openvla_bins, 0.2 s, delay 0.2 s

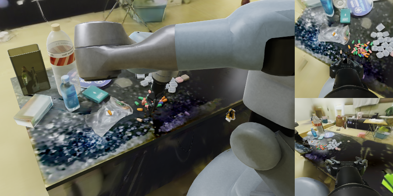R 419 -198 1153, -69 21 69, 51 -53 67, 103. L 16 51 1052, -18 69 70, 54 -52 66, 21. Camera 762, 1 -77 -64

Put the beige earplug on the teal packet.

128 128 128 128 128 128 255 120 130 129 128 128 128 53
